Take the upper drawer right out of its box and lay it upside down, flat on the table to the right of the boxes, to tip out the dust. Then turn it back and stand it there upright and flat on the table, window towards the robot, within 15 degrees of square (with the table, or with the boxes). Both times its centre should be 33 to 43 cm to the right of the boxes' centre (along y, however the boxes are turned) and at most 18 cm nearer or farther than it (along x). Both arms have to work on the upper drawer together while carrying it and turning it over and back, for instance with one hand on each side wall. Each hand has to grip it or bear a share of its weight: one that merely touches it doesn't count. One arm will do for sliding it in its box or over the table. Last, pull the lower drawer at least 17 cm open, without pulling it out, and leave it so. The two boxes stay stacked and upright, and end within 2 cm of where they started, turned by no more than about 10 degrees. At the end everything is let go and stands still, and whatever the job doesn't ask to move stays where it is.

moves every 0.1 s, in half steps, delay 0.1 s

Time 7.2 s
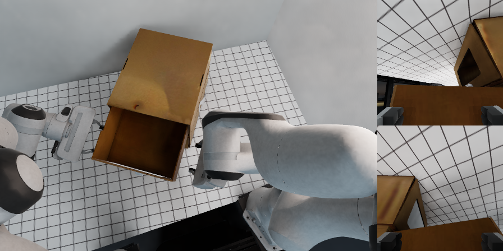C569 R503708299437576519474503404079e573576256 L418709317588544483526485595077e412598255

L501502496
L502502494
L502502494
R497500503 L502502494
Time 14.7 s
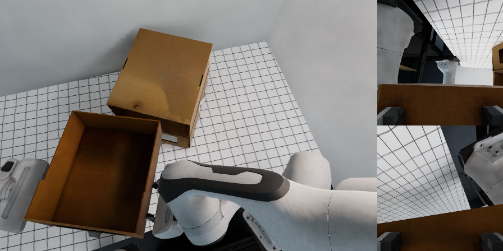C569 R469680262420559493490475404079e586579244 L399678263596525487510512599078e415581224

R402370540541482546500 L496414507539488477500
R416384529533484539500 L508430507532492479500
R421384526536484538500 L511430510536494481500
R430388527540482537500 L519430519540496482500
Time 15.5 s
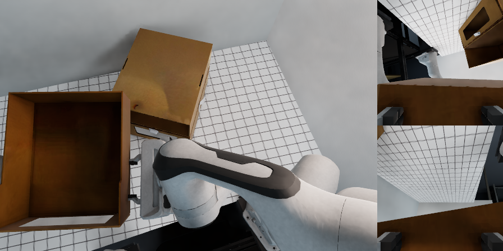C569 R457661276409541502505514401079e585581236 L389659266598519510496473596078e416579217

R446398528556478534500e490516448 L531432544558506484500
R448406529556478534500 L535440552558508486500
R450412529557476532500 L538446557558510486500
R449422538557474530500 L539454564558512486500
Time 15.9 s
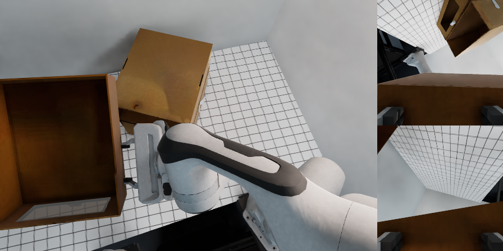C569 R455654285405530505508540409079e583582231 L387651271598514516493448585078e417579216

R448432548555474529500 L541458571560514486500
R449440550555472529500 L545466579559516488500
R452446549555472529500 L546472581558518490500
R454456548554472529500 L550478583556520490500
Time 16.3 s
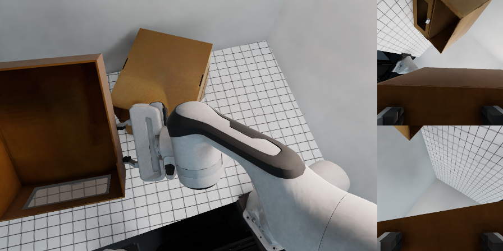C569 R454648298402519504509564424079e578582230 L388645279598509520494426567078e417579217

R457462547554470527500 L552482583556522492500
R459464545552470526500 L555488586555524493500
R461466546552468526500 L558490590554524495500
R466466543552466526500 L564490591554524497500
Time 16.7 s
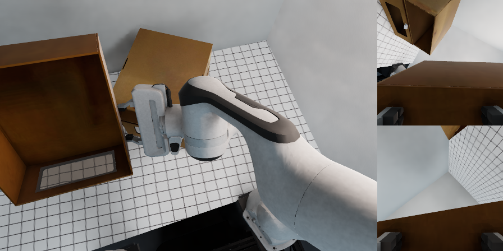C569 R455645311400508499507582443079e571580235 L391642287598506518497411546078e417580219

R471468541554464527500 L570492593553524499500
R478468539554464527500 L578488594552526503500
R485468537553464524500 L583486596551526505500
R493466533553462524500 L593480593551526507500
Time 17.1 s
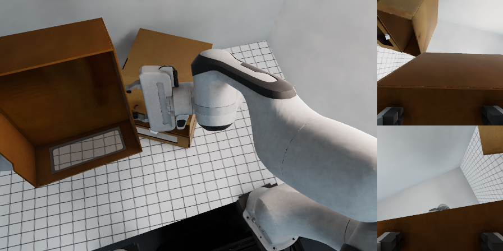C569 R459642324401498489502594465079e567577246 L396640296599506513503403523078e417580222

R498466531553460524500 L600476591552528509500
R504468527553460524500 L605476589549528512500
R508470526553460524500 L612474587548528514500
R492478506540468518500 L593478570535522510500
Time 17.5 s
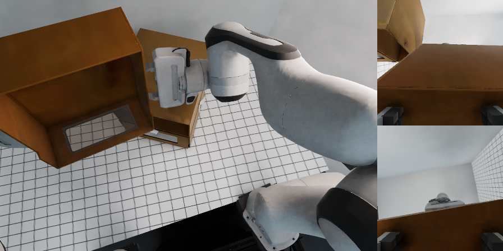C569 R468638335404492475495599487079e565576258 L405638305599510505510401500078e419580224

R495478502540466518500 L596478565533524514500
R500476500543464517500 L601478564537526517500
R491478489537468515500 L589480554532524513500
R501480496539468515500 L603482556530526517500
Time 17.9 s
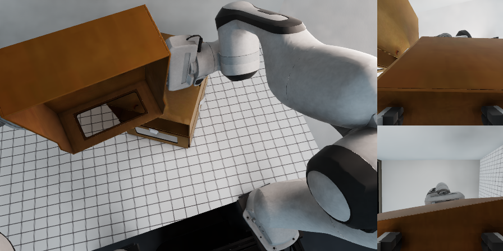C569 R475635342407491463489599503079e565577268 L413636311599517499517403485078e422580224

R509482499543464517500 L611484559533530522500
R498486489537468515500 L597486550527526520500
R506486496537468515500 L606484555528528522500
R511488498540466514500 L610484561530526523500
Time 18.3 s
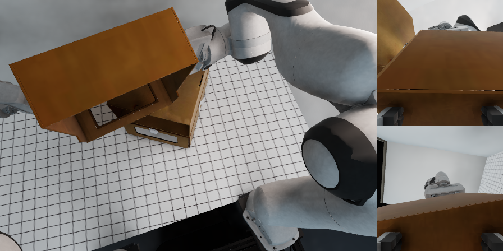C569 R484634347412492453483597516079e566578275 L422635315596526494523407472078e425579224

R502490488536468512500 L600486555527524520500
R510490495538468513500 L609486558526524522500
R515490499540466512500 L615486558528526524500
R508490494539468511500 L608486556526524522500
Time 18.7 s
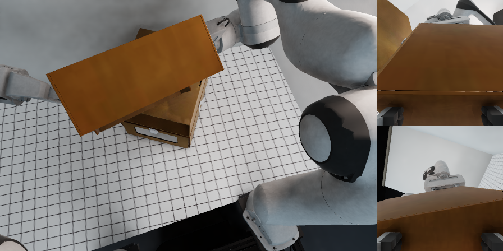C569 R493633351418497442477593528079e567579282 L431634321593536490529413460078e428579224

R515490499540470512500 L618486557526524524500
R520490503542468512500 L624486559528524524500
R515490499539470509500 L617488555525522521500
R520490503539470509500 L625488555526520522500
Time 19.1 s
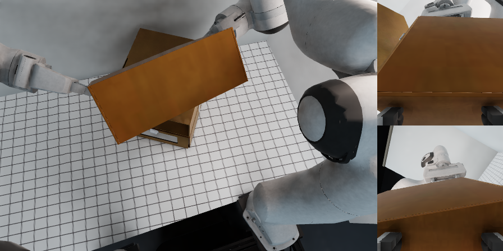C569 R504634355425505434470586541079e569581288 L441634325587548488535422448078e431578223

R523488506541470510500 L629488555526520524500
R516488503539470509500 L624488553525518521500
R521486505539470509500 L629486550522516522500
R523486506540470507500 L633484550520512522500
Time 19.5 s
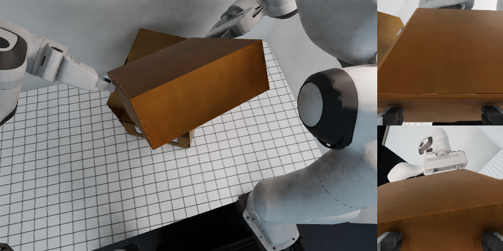C569 R516634360431516429465578551079e570583292 L452634330580559488540432438078e434578222

R521484505538470507500 L634484548518510521500
R525482508538470507500 L639484543518508521500
R528480510537470508500 L645484541518506523500
R526480511535470508500 L643486538518504521500
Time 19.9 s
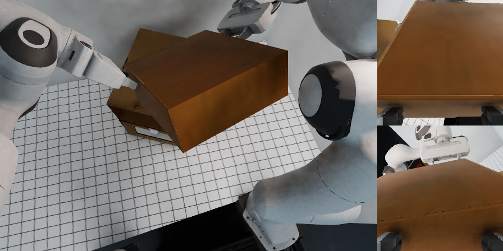C569 R529635364439529426459569560079e572584295 L465634333572569491545443431078e437577221

R528478512535470508500 L646486535518500521500
R528476512533468507500 L648486531516498520500
R528474512533468507500 L649488528516496520500
R526474511531468508500 L652490524517494518500
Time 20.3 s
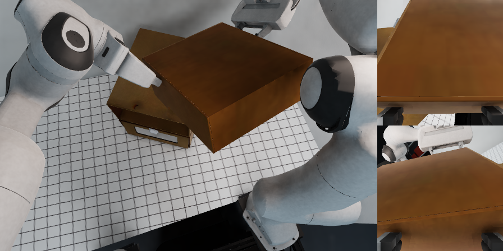C569 R542636368448542426453559566079e574586298 L479633336563578496551455426078e440577219

R526472511530468510500 L653492523517492518500
R526472511528468510500 L651494522518490517500
R504472501520474509500 L626494520513490511500
R499474502520474511500 L624496521512488508500
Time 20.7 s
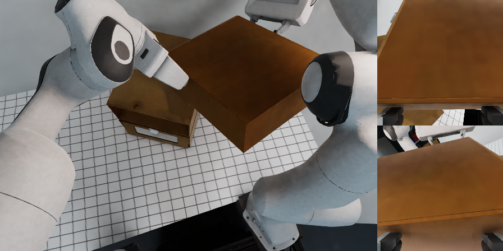C569 R555637373456554428446548569079e575587300 L493634337554584504558467425078e443577217

R499478502521472512500 L628500522512488508500
R508482507524470510500 L637502526513486511500
R496480501520474511500 L622500527513488506500
R496486501517472512500 L624508525513484505500
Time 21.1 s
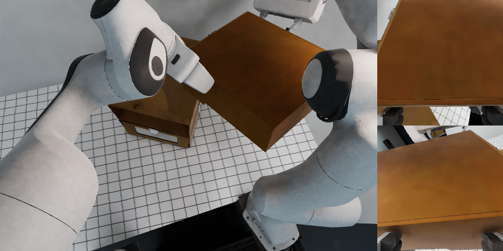C569 R563638377463561430439540568079e576588302 L505634336546588511564476427078e445577216

R496492501518470515500 L626516528513482505500
R501500504520468515500 L636524527513480506500
R491494497514472513500 L619520530510484501500
R482508492511472517500 L613534528509482499500
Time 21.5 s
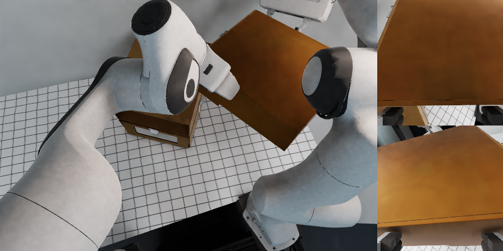C569 R570641380469567433430532564079e577590304 L516637334537591519572485432078e447577216

R473522487509468518500 L607546528509478499500
R469538485511464518500 L611560523510472501500
R463528477505468516500 L597548525510478497500
R453540469501470515500 L585558525508478494500
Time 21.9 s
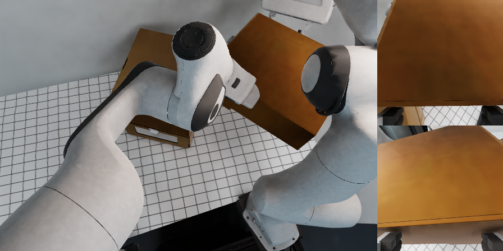C569 R574649384474571434422525557079e578591306 L526645331528592526580492441078e449578219

R442548465499468516500 L571564526506478494500
R434562465499466516500 L568576523506474494500
R437546462497470516500 L562562528507478492500
R436550459493470514500 L555566531505478491500
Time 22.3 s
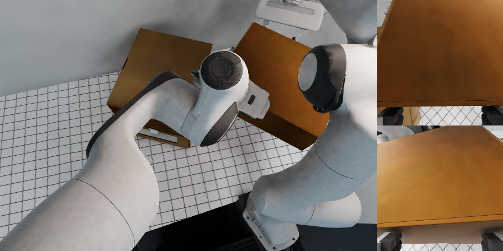C569 R572660385479571433415520548079e577593309 L530655327522593530586496450078e450578221

R435552457494472513500 L549568536505480491500
R430560457494470513500 L546578539505478491500
R437546455494474513500 L543564542503482491500
R438548453492474510500 L541570548501482490500
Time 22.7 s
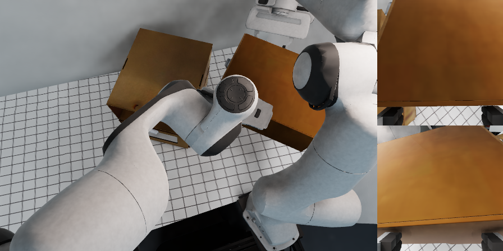C569 R568671386484571431410518540079e576596312 L533666324516593533591499459078e451580225

R441546455492476510500 L538566555501482490500
R443544455492476510500 L539564560503482491500
R446536454492478510500 L536558561503484491500
R449526451490480509500 L533548564503486491500
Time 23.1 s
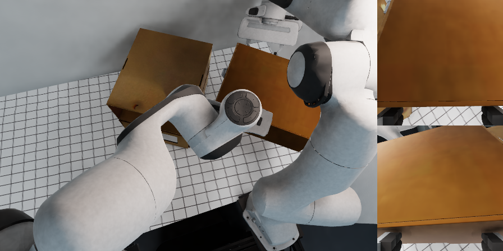C569 R565682387488571431407517533079e575598315 L534676323512594532594500466078e453581230

R454516450490482509500 L532538568503488491500
R456508449490484509500 L531528570503490491500
R460502449491484508500 L531522572503492491500
R462498449493486508500 L530516574505492491500
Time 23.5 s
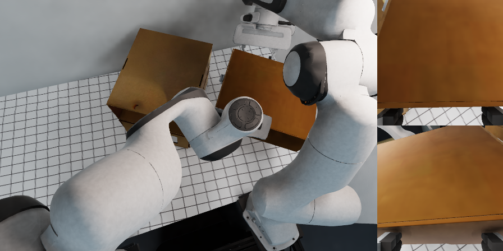C569 R563687387490571430406516530079e574600317 L535682322510594531595500469078e454583234

R464498450493486508500 L531514576505492491500
R464496450493486508500 L530514578505492491500
R464498450491486508500 L530516578505492491500
R465494448491486508500 L529512577505492491500
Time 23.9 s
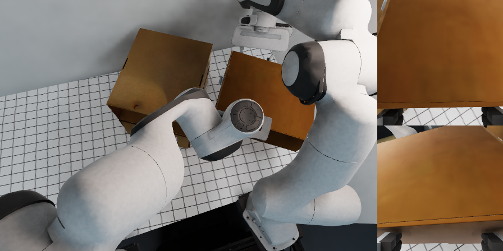C569 R562690388491572431405515528079e574601318 L536684322509595531596500471078e455584236

R465490448489488507500 L529506577505494491500
R467484447489490507500 L526500579506494489500
R467480447489490507500 L526496579508496490500
R467478447489490507500 L526494579508496490500
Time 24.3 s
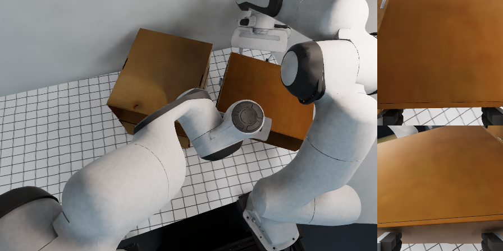C569 R562691388492572431405515527079e573601318 L536686322509595530596500472078e455584237

R467478447489490507500 L526494579508496490500
R467478447489490507500 L526494579508496490500
R467478447489490507500 L526494579508496490500
R467478447489490507500 L526494579508496490500
R459486448492488512500 L527510581506494494500
R449494451494484517500 L530526584507492498500
R446524454496480518500 L534554586504488501500
R446548454497476516500 L539580585499484502500
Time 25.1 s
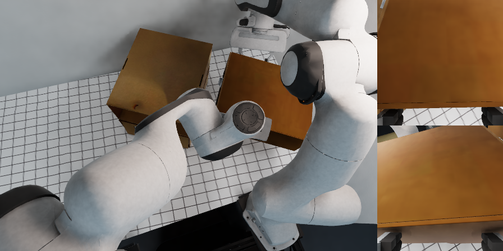C569 R561693389492573433404513525079e573602319 L536688322506595531597502474078e457586239

R450570455495474513500 L542596586497482501500
R455554451492478510500 L540580588500484500500
R461556453492478510500 L542580593500484500500
R465556454492478510500 L544580595502484501500
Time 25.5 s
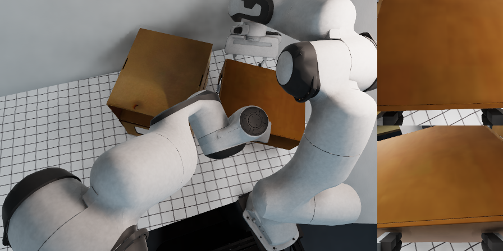C569 R558705390495576435402510519079e572606322 L538701322501596526598504481078e461591246

R467552455494478511500 L542574599504486499500
R470550458495480509500 L542574595504486499500
R471548461495480509500 L539574591504486501500
R473536461495482509500 L535562588504488499500
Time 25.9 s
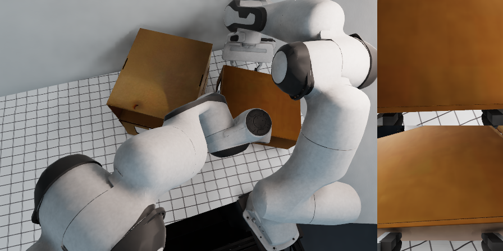C569 R558716392498578437401508514079e572610325 L542712323498597523599506486078e466597252

R475524462493484508500 L532552585506490500500
R477512463493486508500 L529540584508492501500
R477504463493486508500 L525530582509494499500
R476502464493488508500 L523524582511494499500
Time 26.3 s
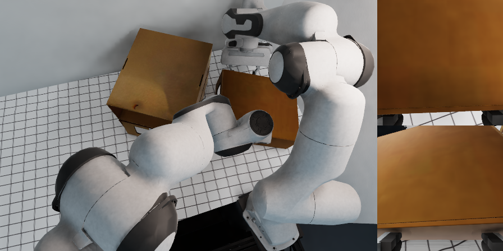C569 R558722393499579439401507511079e572613327 L544719323496598520599507489078e469601255

R478502465493488508500 L521524581511494499500
R478504465493488508500 L522524579511494499500
R480506466493488508500 L522528577510494501500
R479510468493488508500 L518530576508496501500
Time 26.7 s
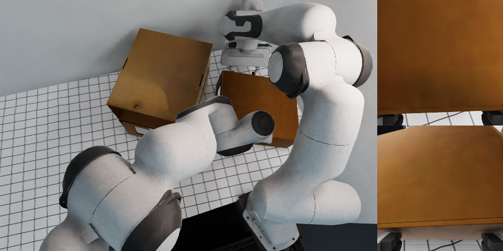C569 R558724394499580440401506509079e572614328 L545721324495598520599507491078e471604257

R479512468494490506500 L517532573508496501500
R481510475494490506500 L514530564508498501500
R482506483496490507500 L513528555508498501500
R485500495500492506500 L511526542506498502500
